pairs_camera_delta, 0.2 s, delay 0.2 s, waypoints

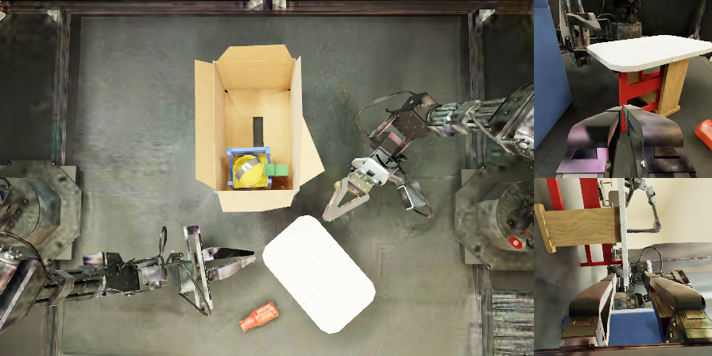R 112 67 738, -63 78 -7, -2 -11 -99, 32. L -34 145 772, 98 -16 14, 17 98 -10, 0. Camera 848, -1 -10 -99

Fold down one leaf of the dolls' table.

R: position x=-24 y=+35 z=+0 rotation rx=+0.2 ry=+0.1 rz=-0.5 grip=-1 | L: position x=+24 y=+17 z=-3 rotation rx=-0.4 ry=-0.4 rz=-0.4
